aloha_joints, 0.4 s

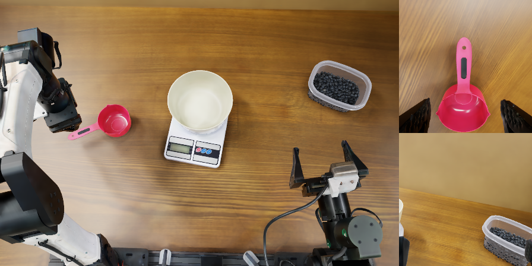R joints 7 2 2 -1 -1 -8, 243 -221 208, 99 13 -1, 13 -98 14, 91. L joints 15 106 90 -75 -5 -103, 328 347 143, -4 6 -100, 90 44 -1, 57. Camera 53 28 862, 32 1 -95, 2 -100 0
[0.257, 1.855, 1.563, -1.311, -0.082, -1.791, 0.62, 0.120, 0.031, 0.031, -0.019, -0.016, -0.131, 0.99]

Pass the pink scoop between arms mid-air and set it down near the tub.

[0.307, 1.806, 1.361, -1.075, -0.007, -1.743, 0.56, 0.120, 0.031, 0.031, -0.019, -0.016, -0.131, 0.99]
